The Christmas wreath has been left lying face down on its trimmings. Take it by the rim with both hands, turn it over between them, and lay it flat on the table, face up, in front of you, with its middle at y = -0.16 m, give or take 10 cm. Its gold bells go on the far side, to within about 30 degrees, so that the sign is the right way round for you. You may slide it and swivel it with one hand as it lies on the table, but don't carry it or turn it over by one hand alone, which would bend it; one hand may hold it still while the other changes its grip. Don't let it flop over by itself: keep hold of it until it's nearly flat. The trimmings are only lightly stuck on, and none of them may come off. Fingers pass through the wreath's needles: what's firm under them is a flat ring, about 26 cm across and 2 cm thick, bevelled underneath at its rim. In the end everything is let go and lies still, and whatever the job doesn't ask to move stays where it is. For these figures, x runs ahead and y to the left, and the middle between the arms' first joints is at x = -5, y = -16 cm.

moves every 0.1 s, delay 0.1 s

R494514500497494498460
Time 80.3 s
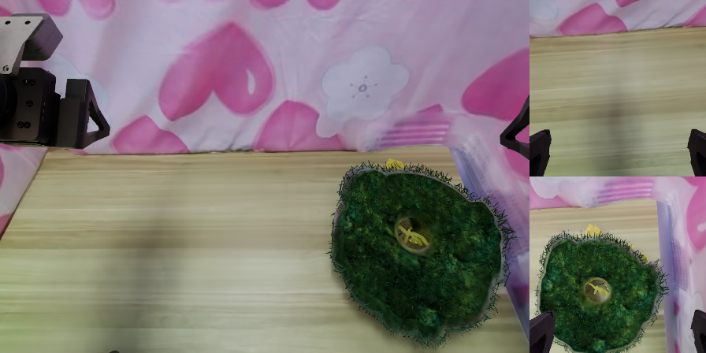C557 R572563303503587550600499495090 L438565313505588547600499491090

R488528501494489496460
R488528501494489496475
R487528502495486494495
R488528503496484493500
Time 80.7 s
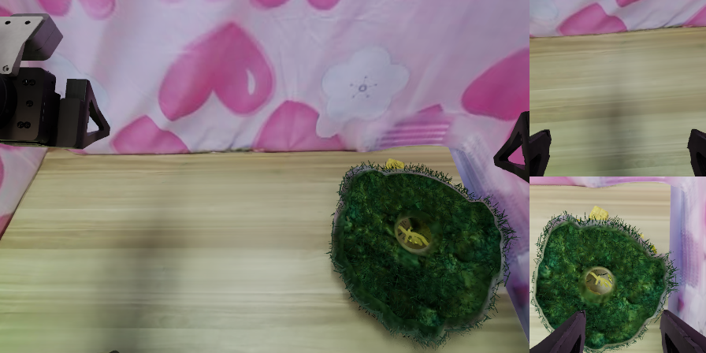C557 R569572302500591542600498503048 L438565313505588547600499491090

R489524502496486494500
R489526500496485494500
R488529501496484493500
R490526500496486494500
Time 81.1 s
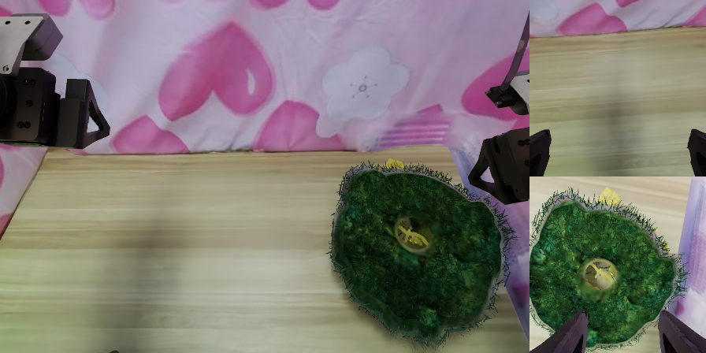C557 R565581302499593536598494518046 L438565313505588547600499491090

R489527498496485494500
R490529499496483494500
R491526498496486495500
R490529496495485494500
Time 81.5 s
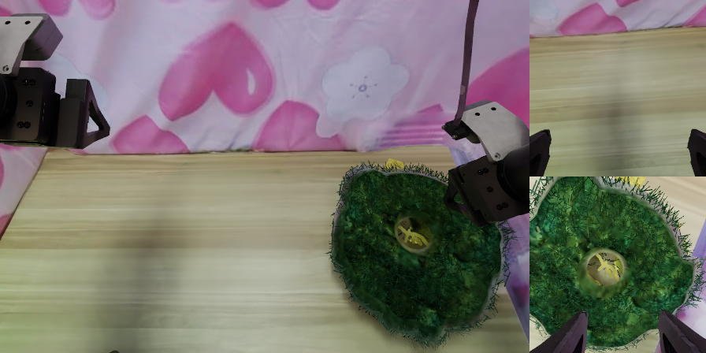C557 R562591300499596529594491533046 L438565313505588547600499491090

R491531497495483494500
R492527497495486495500
R494527496495486495500
R495524498496486495500
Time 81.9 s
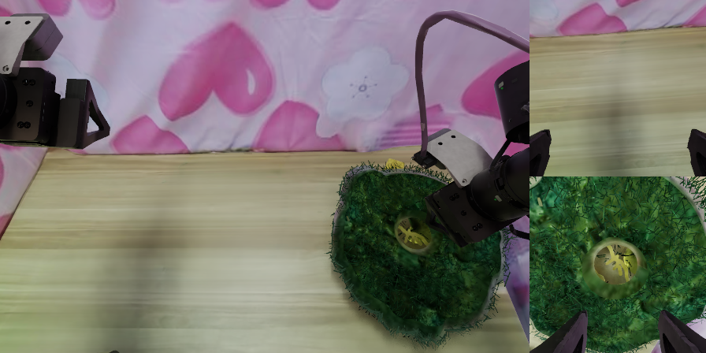C557 R559600298499597523588490546046 L438565313505588547600499491090

R494526496495486495500
R496521497496489496500
R497517497497490497500
R498515497497492498500
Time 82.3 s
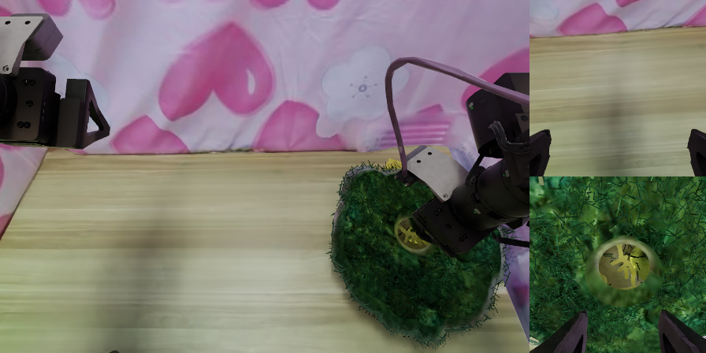C557 R558606297501598519582489556046 L438565313505588547600499491090

R497514497496492498500
R497514497496493498500
R497513496496493498500
R498513495496493498500
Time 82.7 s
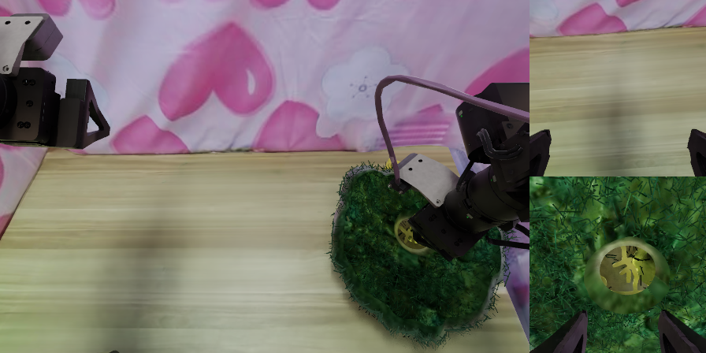C557 R558610297501599517578489561046 L438565313505588547600499491090

R498513495496493498500
R497512496497494498500
R497509496497496499500
R498505497498497499500
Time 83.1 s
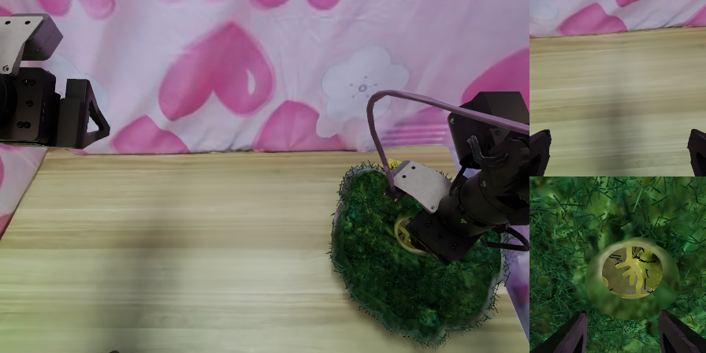C557 R557613297502599515575489565046 L438565313505588547600499491090

R498504497498498500500
R498504496
R498504496
R498504496
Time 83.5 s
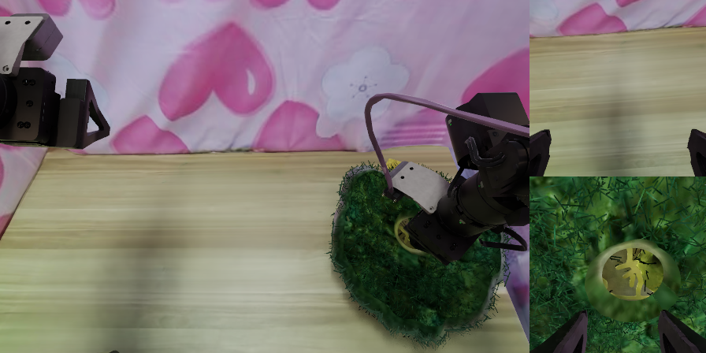C557 R557613297502599515574488566046 L438565313505588547600499491090

R499503497
R499501498
hold
hold
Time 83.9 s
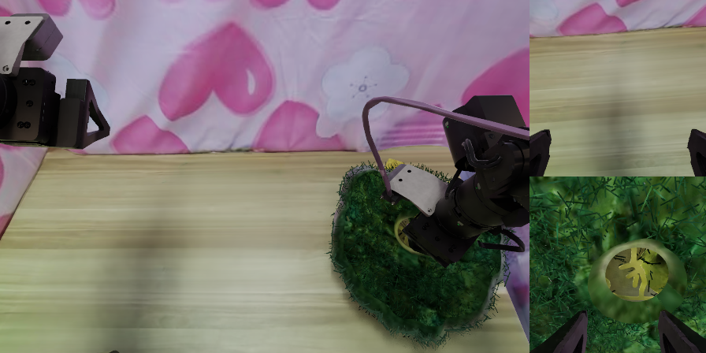C557 R557614296502599514574489567046 L438565313505588547600499491090

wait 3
R499508502
R499514505500499500500
R499517506
R499515508
R500512509503499500500
R500510508503500500500
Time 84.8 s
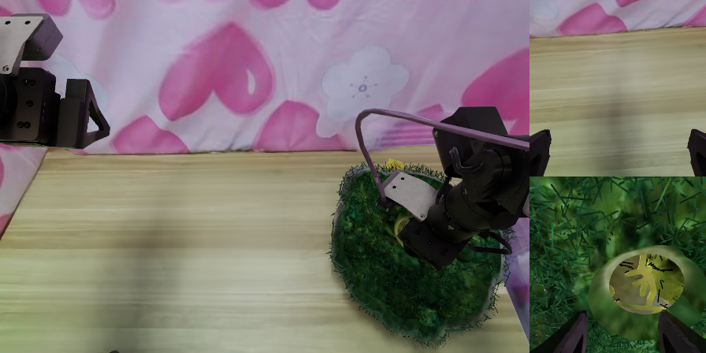C557 R557619296502599511573491568046 L438565313505588547600499491090

R500510507
R500508507
R500507505
R500507504
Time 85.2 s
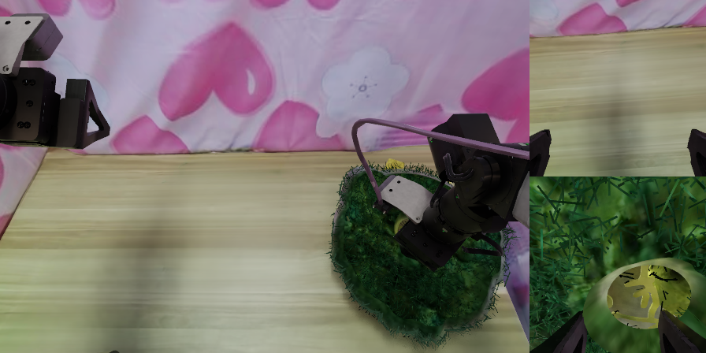C557 R557622297502599511573491568046 L438565313505588547600499491090

R501507503
R500505504
R500502504
R500501505
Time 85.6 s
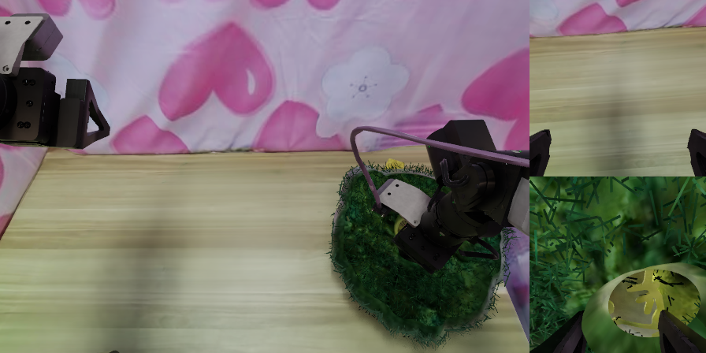C557 R557624296502599511573491568046 L438565313505588547600499491090

R500500504
R501501503
R500501503
R500500502
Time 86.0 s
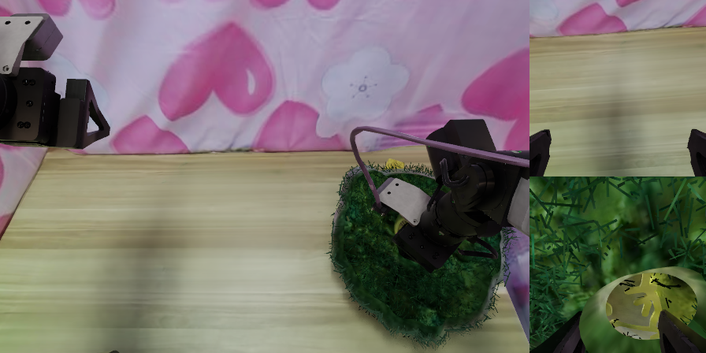C557 R557624297502599512573490568046 L438565313505588547600499491090

hold
hold
hold
hold
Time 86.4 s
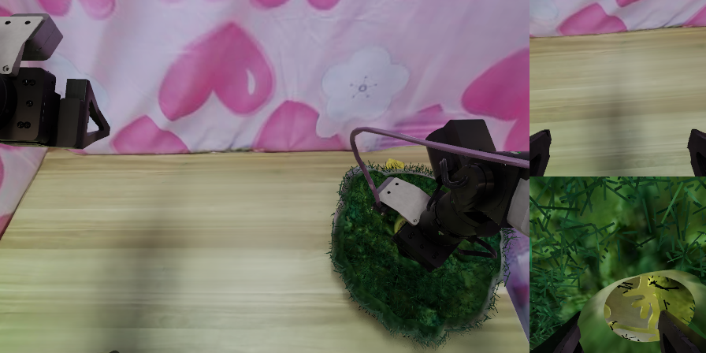C557 R557625297502599513573490568046 L438565313505588547600499491090

hold
R500500500500499500538
R500501500500498500538
R501501500500499500520
R500501500500499500506
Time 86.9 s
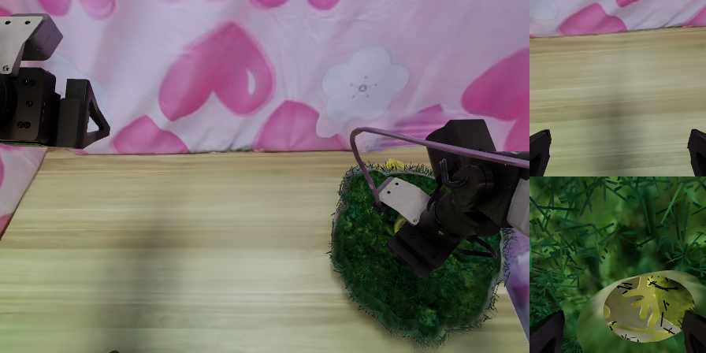C557 R557625298502599513573490568077 L438565313505588547600499491090

R500501500500499500506
R500501500500499500506
R500501500500499500506
R500501500500499500506
R500501501500507500506
R499501501500516500506
R498501502500524500506
R499501502500530500506
R500502501499534500506
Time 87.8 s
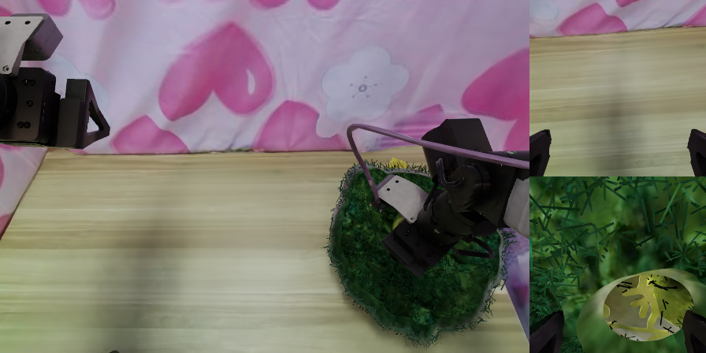C557 R556624298503599514578489561078 L438565313505588547600499491090

R501502500498535500505
R502503499497536499500
R502504497497537499500
R503504496496537499500
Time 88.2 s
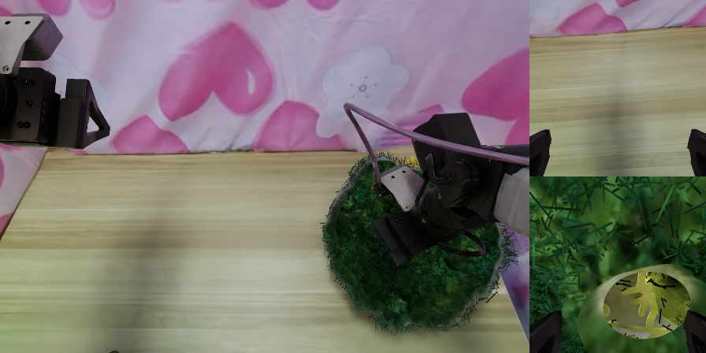C557 R555624301506599515592489538080 L438565313505588547600499491090

R503504494496537500500
R504505493495537500500
R504505491495537500500
R504505490494537500500
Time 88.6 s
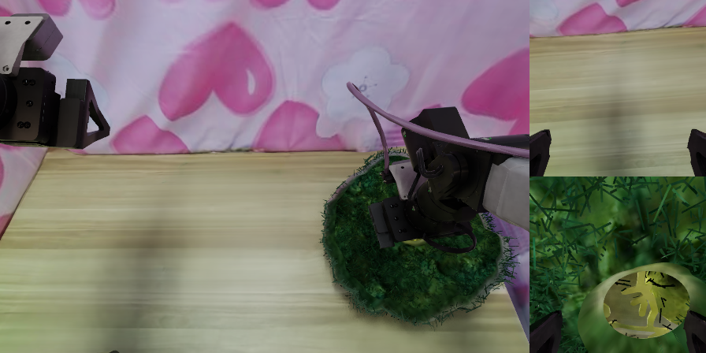C557 R555623303509598515599490510080 L438565313505588547600499491090

R503505489493537500500
R503505489493537500500
R503505489493537499500
R504506488493537499500
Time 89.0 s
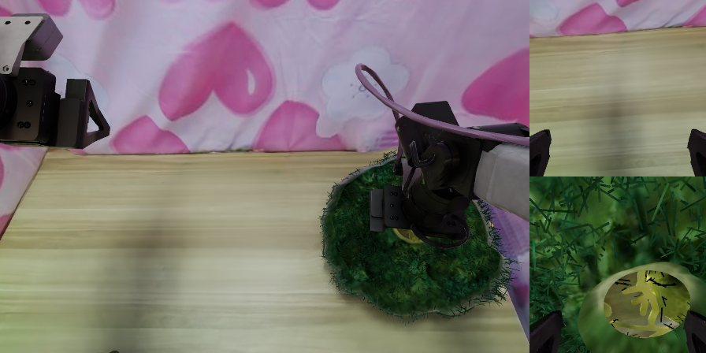C557 R555623304511599512598491480080 L438565313505588547600499491090

R504506488493537499500
R504506488493536500500
R504506488493536500500
R503506487493528500500
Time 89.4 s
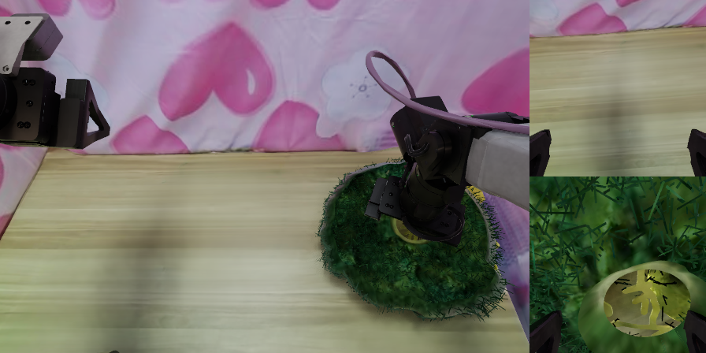C557 R555623305513599508588492453080 L438565313505588547600499491090

R503506487494520499500
R503506487494514499500
R503506487494510499500
R503506487494508499500
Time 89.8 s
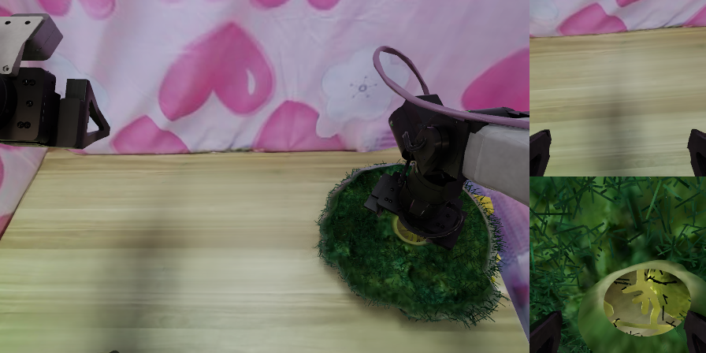C557 R555623305513599506581492441080 L438565313505588547600499491090

R503506488494507499500
R503506488493507499500
R503506488493507499500
R503506488493507499500
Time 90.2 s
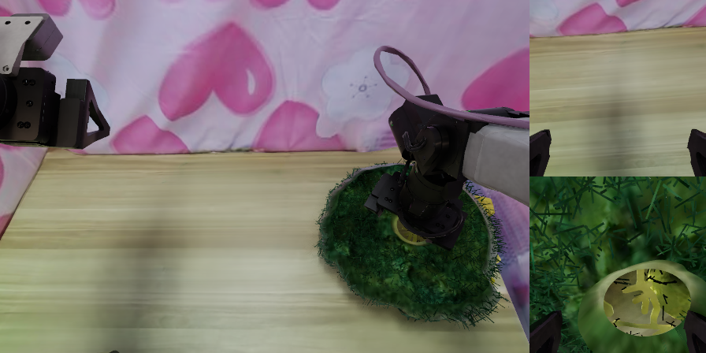C557 R555623305513599505580492440080 L438565313505588547600499491090

R503506488494506499500
R503505489495504499500
R503506489495503499500
R503506489495503499500
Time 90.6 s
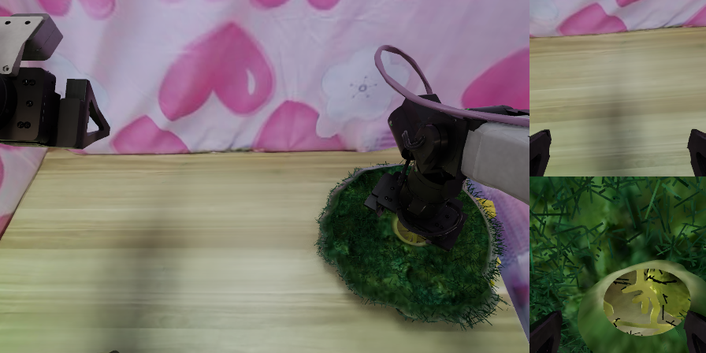C557 R555623305513599504578492438080 L438565313505588547600499491090

R502506489495503499500
R502506489495502499500
R503506489495502499500
R503506489495502499500
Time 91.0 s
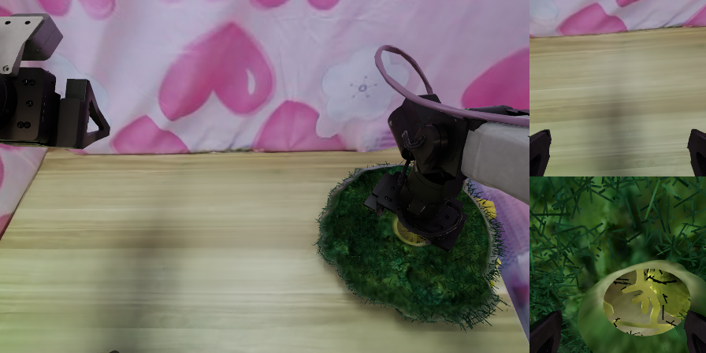C557 R555623304513599504578492437080 L438565313505588547600499491090

R503506489495502499500
R502505489495502499500
R503506489495502499500
R503506489495502499465
R503506489495502499465
R503505490495501499480
R502497500
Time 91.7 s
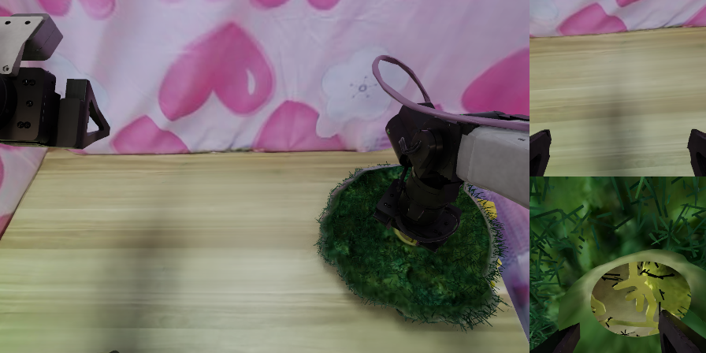C557 R555626301514599498576488436046 L438565313505588547600499491090

R501493506503499500500
R500493506503499500500
R500493507503499500500
R500493507503499500500
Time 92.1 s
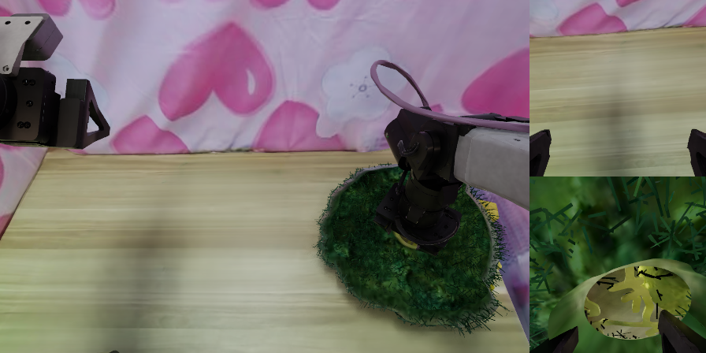C557 R555627300514599496576487436046 L438565313505588547600499491090

R500494506503499500500
R500495504
R500497502
R501498502
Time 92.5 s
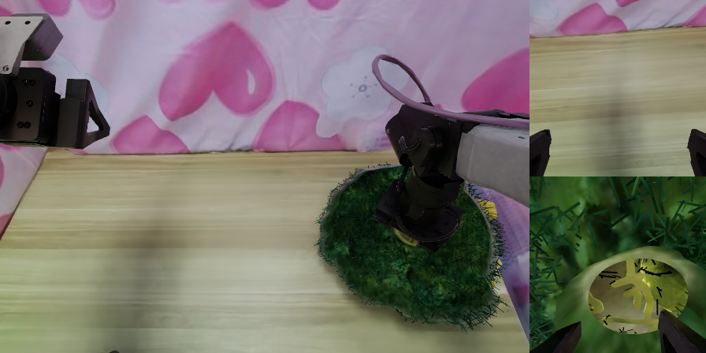C557 R555625301514599498576488436046 L438565313505588547600499491090

R501499502
hold
hold
hold
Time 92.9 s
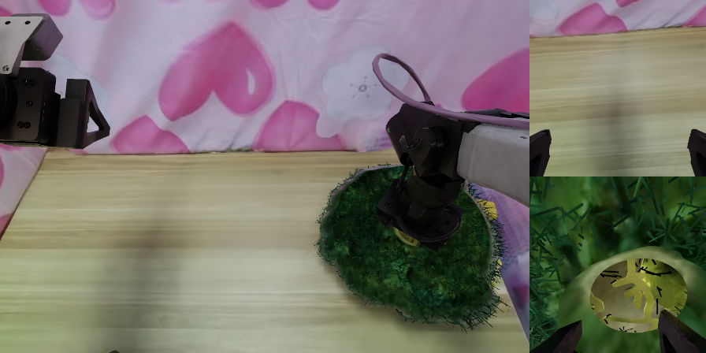C557 R555625301514599498577488437046 L438565313505588547600499491090

hold
R501500506501493499500 L503502502500504499500
R501499510501485500500 L507504504499508499500
R500499510498463500500 L510506505499511498500
R500501508494444499500 L512508506499513498500
R500502505491430499500 L513507506499514497500
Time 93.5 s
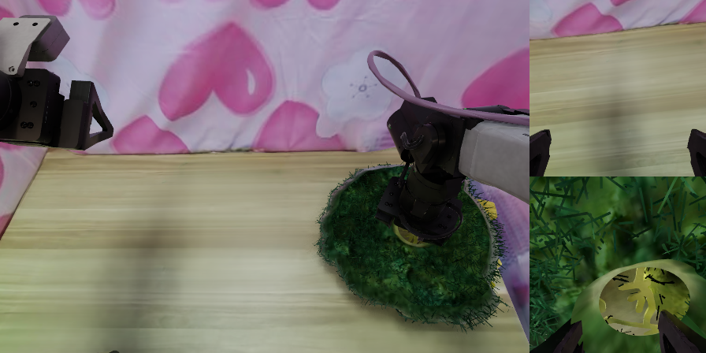C557 R555624303514599500587488453046 L439566313507589545599499486090

R500503503489422499500 L514507506500515497500
R500503503488418499500 L514508507500516497500
R500503503488417499500 L514508507501516497500
R499504503488416499500 L515507507501516497500
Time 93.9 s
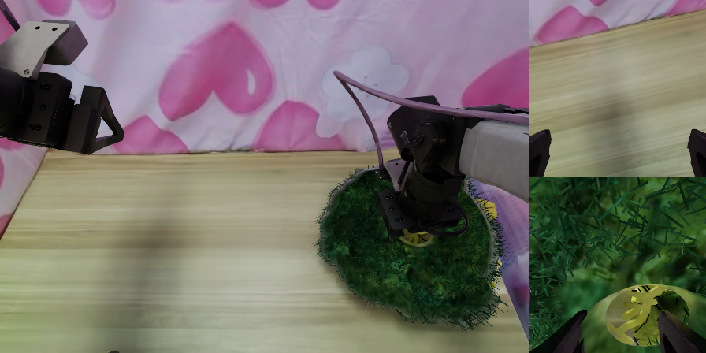C557 R555624303514599501596486524046 L442568315514589543597497474090

R499504502488416499500 L515507507501516496500
R496505503490432499500 L516506507501516496500
R493505503492449500500 L516507507502516496500
R485505505495469500500 L516506506502516495500
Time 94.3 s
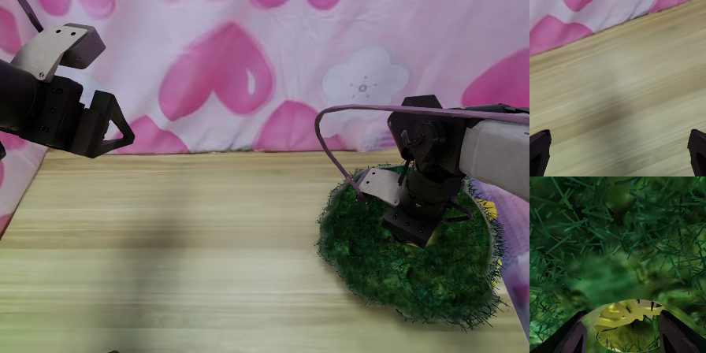C557 R556624304515599501555490583046 L444570316522589540592495462090

R479505507496482501500 L517506506502516495500
R466507509497490501500 L517506506502516495500
R459509509496495501500 L517506506502516495500
R455509507496499501500 L516506505503515495500
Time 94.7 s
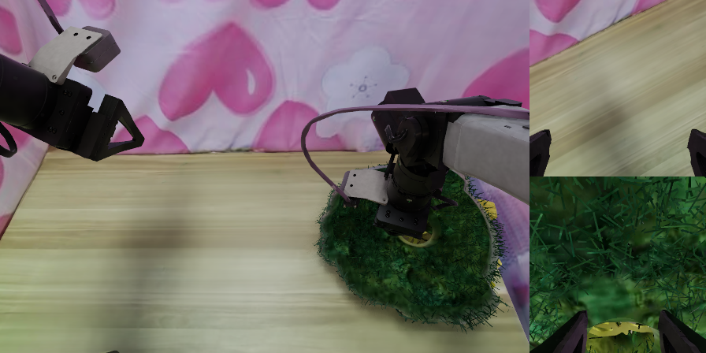C557 R550623307516599504536490593046 L447571318529588538587493451090

R452509508496502502500 L516505504503515495500
R457509506496503502500 L515504503503513495500
R457510505496504502500 L515503504502513495500
R456510504496504502500 L515504504502513495500
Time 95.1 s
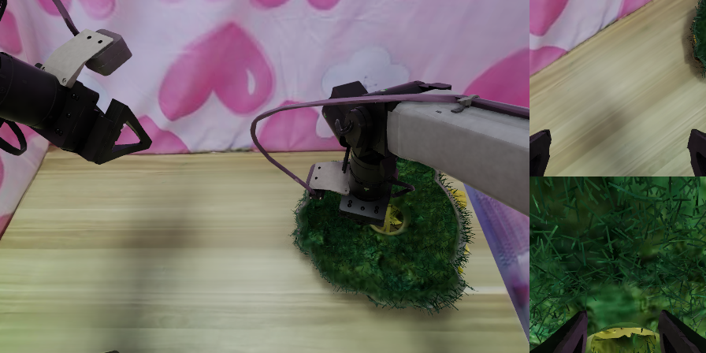C557 R537622312517598505533489594046 L450573319535586536581491442090

R458511503495503502500 L514504503502512495500
R456511504495503502500 L515502503503512495500
R455512503495504502500 L515502502503512494500
R457512502495504502500 L515503502502511494500
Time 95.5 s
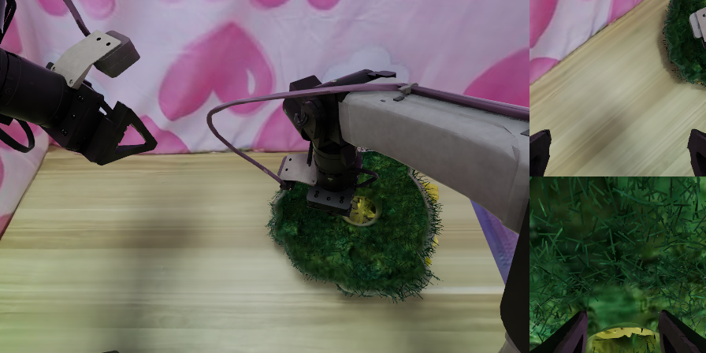C557 R525622317517598506533489594046 L452574320540585534575491435090

R455513501495503502500 L515504502502512494500
R455514501494503502500 L515504502502512494500
R457514501494503502500 L514503502503511494500
R460515499494503502500 L515504502503512494500
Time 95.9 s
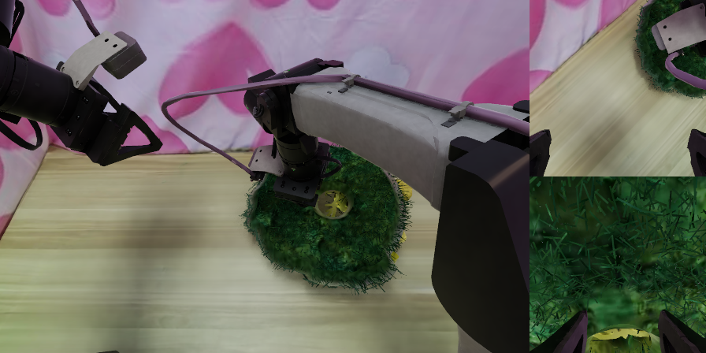C557 R512621321516598507534488593046 L454575321545583532569490428090

R465516496493503501500 L516503501503512494500
R472516495493503501500 L515503501503511494500
R487517490493503501500 L514503501502510494500
R502516485493502500500 L512502500502509495500
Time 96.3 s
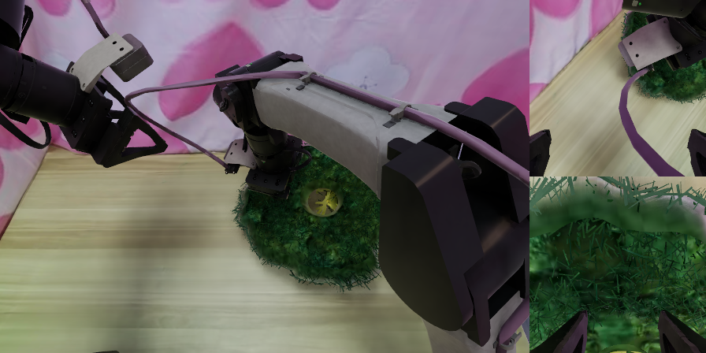C557 R502622325515599507534488593046 L456575321550581530563490423090

R510515484493502499500 L511501500501508495500
R511513484494502499500 L511501500501507495500
R511511484493501499500 L510500499501506495500
R512511485494501499500 L510500499501506495500
